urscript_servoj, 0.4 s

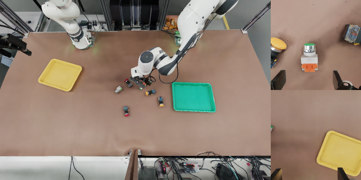R joints -2 -1 4 -82 3 77 0, 517 -485 536, -9 3 -100, 7 -100 -3, 84. L joints -25 34 -22 -104 16 136 -19, 455 73 93, -3 -1 -100, -59 -81 2, 74. Camera 828 26 939, -34 -2 -94, 0 100 -2
servoj([-0.0277, -0.0088, 0.0732, -1.4260, 0.0483, 1.3467, -0.0029]) # right
rq_move(0) # right
servoj([-0.4398, 0.5906, -0.3918, -1.8175, 0.2764, 2.3660, -0.3375]) # left
rq_move(32) # left

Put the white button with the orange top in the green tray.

servoj([-0.4653, 0.6166, -0.3673, -1.8004, 0.3107, 2.3906, -0.3648]) # left
rq_move(29) # left
